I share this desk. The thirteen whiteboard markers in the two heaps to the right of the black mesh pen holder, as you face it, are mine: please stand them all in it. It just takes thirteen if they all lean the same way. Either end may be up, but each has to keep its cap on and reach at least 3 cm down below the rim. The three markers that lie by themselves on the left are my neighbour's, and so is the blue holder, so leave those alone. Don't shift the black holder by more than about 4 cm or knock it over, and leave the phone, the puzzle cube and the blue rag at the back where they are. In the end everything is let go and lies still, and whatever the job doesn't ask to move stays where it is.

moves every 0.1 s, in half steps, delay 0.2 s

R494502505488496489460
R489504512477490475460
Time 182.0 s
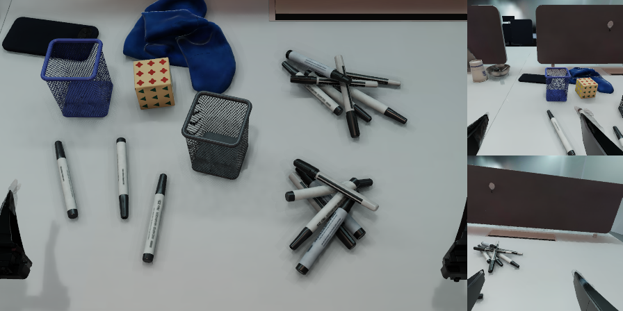C558 R574629319505498600600494495088 L425631319504499600600498496088

R480504516464480459460
R474506521457472450469
R469510522453462445482
R469514522452456444494
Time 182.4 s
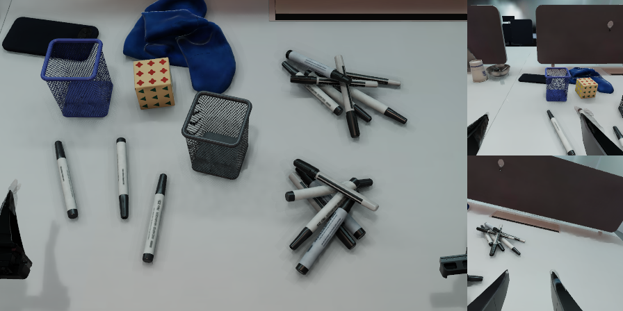C558 R572630321498516599597477506036 L425631319504499600600498496088

R466516522453448448500
R466518522454444453500
R465520521454438460500
R464520519455434464500
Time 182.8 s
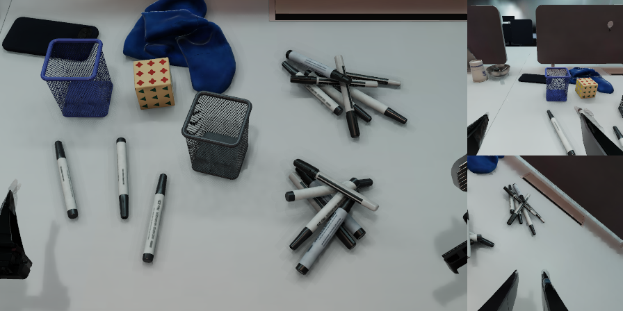C558 R566631327482549585579455542025 L425631319504499600600498496088

R461522516459428474500
R463526515459426482500
R459528513461422493500
R457528514464422501500
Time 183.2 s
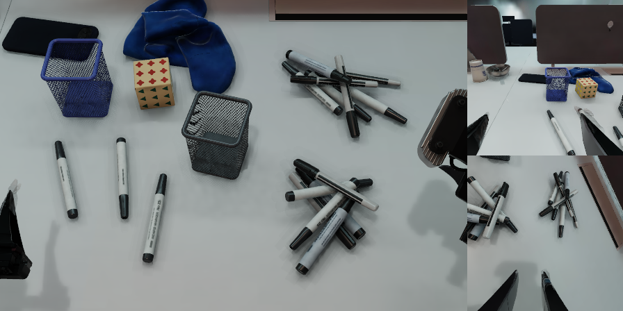C558 R561635334466576556544460581025 L425631319504499600600498496088

R456526512469424512500
R459524510471430521500
R464516503478444523500
R470508498482458522500
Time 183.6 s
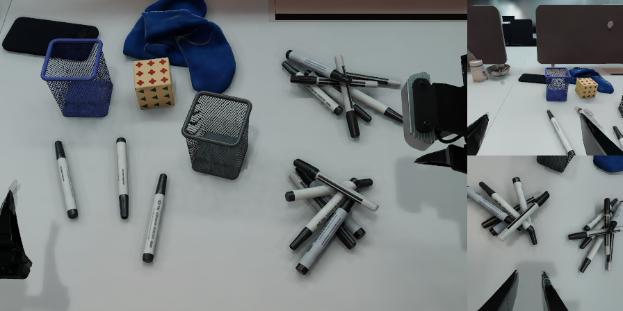C558 R554641341448584517501481598025 L425631319504499600600498496088

R478496492490478516500
R486492489495490509500
R491488489498498507500
R494490492
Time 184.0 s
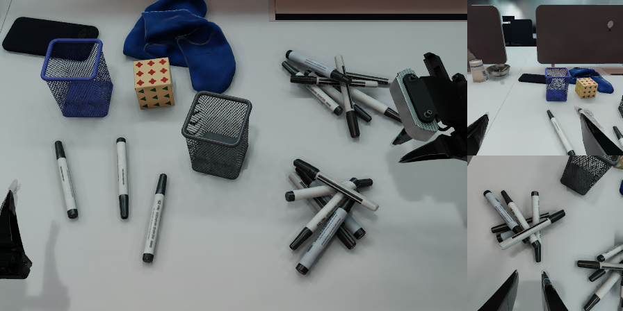C558 R550645342439579497480489597025 L425631319504499600600498496088

R494490492
R494492492
R494492492
R492492491
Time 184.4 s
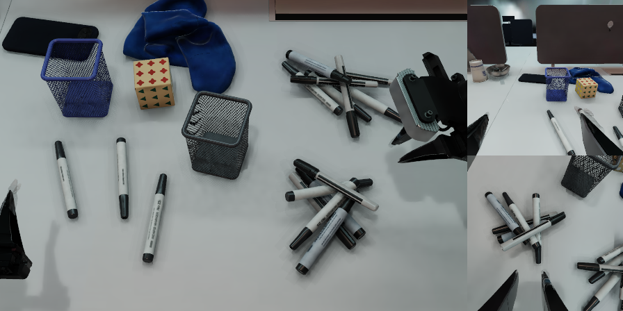C558 R550644342438579496480489597025 L425631319504499600600498496088

R492492491
R494490492
R494490492
R492490493
R492490493
R494490492
R494490492
R494490492
R494490492
R494490492
R495492494
R496494495
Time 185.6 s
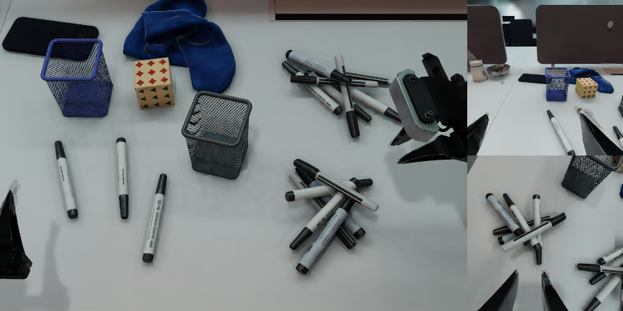C558 R550644342438578496480489597025 L425631319504499600600498496088

hold
hold
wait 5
R495502491497514493500
R492504483493528485500
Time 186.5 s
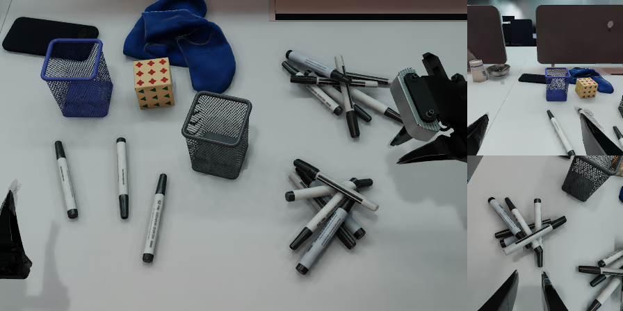C558 R549643341437577496480489597025 L425631319504499600600498496088

R487506477491550479500
R487510474488568476500
R489514480491580482500
R491518489496588488500
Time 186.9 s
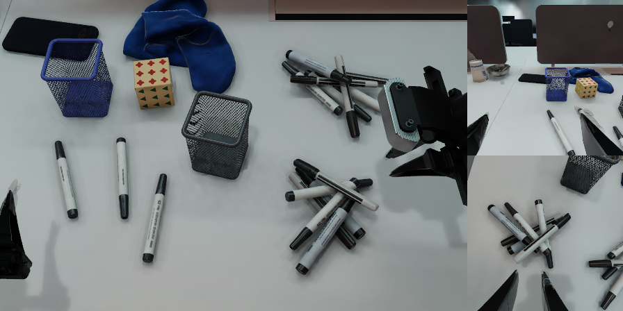C558 R546643335443582504499495600025 L425631319504499600600498496088

R495524497499588498500
R498524504502584506500
R502518512505568509500
R503512516505554509500
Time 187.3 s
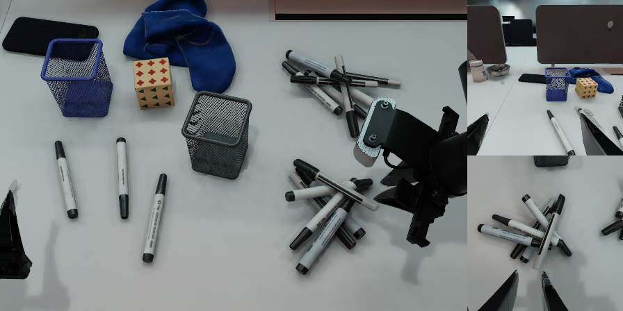C558 R544647329455586525546498589025 L425631319504499600600498496088

R504504517507532505500
R505500516506516501500
R504498515504506499500
R504498512
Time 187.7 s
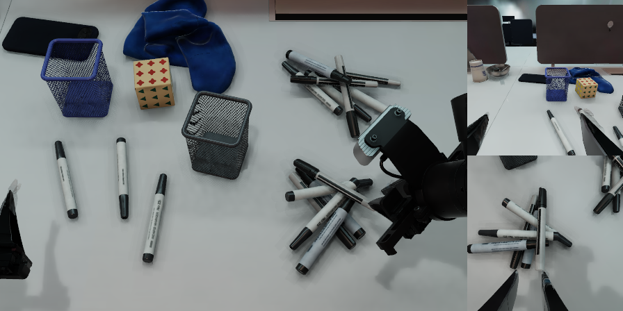C558 R544650328460584537568501573025 L425631319504499600600498496088

R504498512
R504498512
R503500510
R503498510
R503498510
R503500510
R503500510
R504498512
R504498512
R503500510
R502500512
R502498512
R503498510
R504498512
R504500512
R503500510
R502498512
R503498510
R503500510
R504500512
R504498512
R498522520503502495500
R494548528501502492500
R495554532501504492500
R497544531502506493500
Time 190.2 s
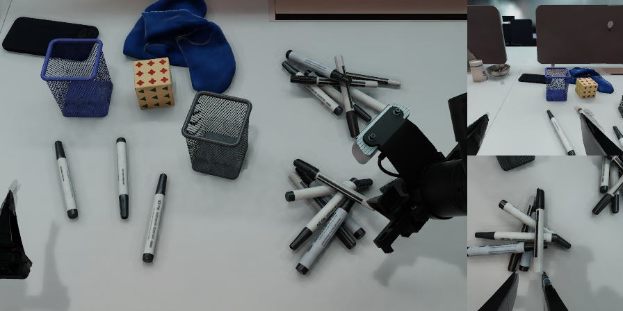C558 R543652329460584537569501573025 L425631319504499600600498496088

R494536531506504495500
R493536526505504496500
R496522521505504496475
R501508517506504498475
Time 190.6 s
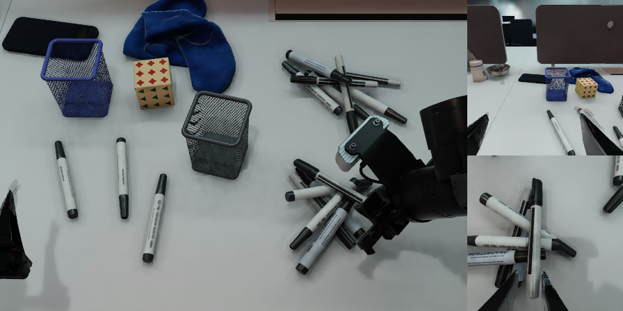C558 R541661332463586536569500573025 L425631319504499600600498496088

R504500515506504498488
R504500512503504497488
R504500512503504497488
R504500512
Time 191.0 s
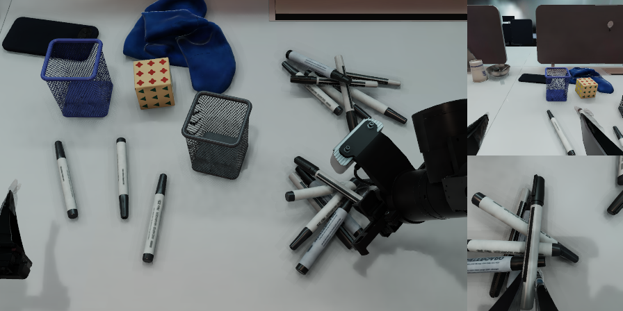C558 R541663333463585536569499572013 L425631319504499600600498496088

R504500512
R504500512
R504500512
R503500510
R503498507
R501498504
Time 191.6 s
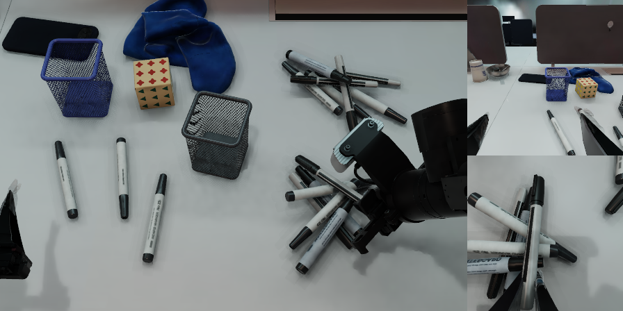C558 R541663334464586537570499572013 L425631319504499600600498496088

hold
hold
R504466499
R507434497
R495416497509480485490
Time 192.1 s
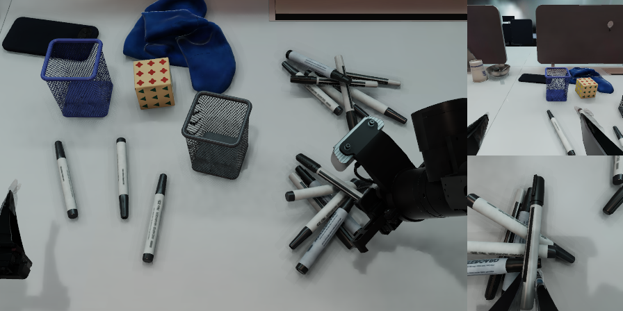C558 R541663334464586537570498571013 L425631319504499600600498496088

R482422494514462470490
R472436494518446459490
R469444500522440454490
R467454504524436450490
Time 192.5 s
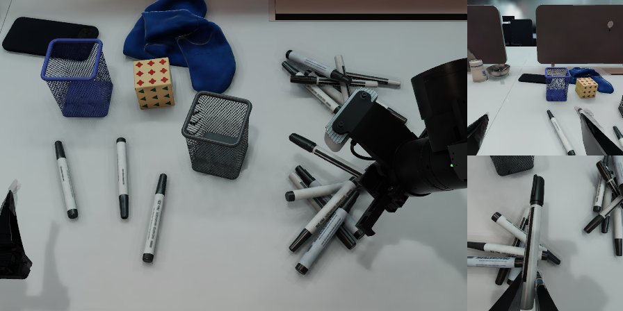C558 R539647335468586539558486580013 L425631319504499600600498496088

R467460504522434448490
R467462506521434447490
R467462506520432445490
R467464506520432445490
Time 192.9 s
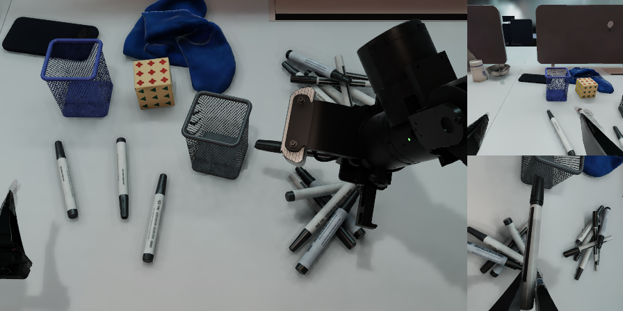C558 R530637337477588541515461591013 L425631319504499600600498496088

R468466505520432445490
R467466506517432445490
R468466508517432445490
R468470508517432442490
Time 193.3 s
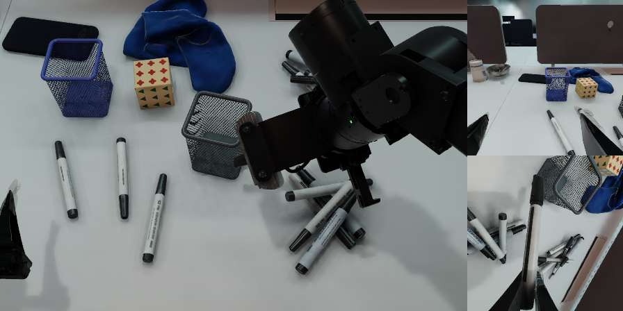C558 R521629339486588545462453580013 L425631319504499600600498496088

R468472508516432441490
R468472508515432439490
R469472510515432439490
R471472508513436440490
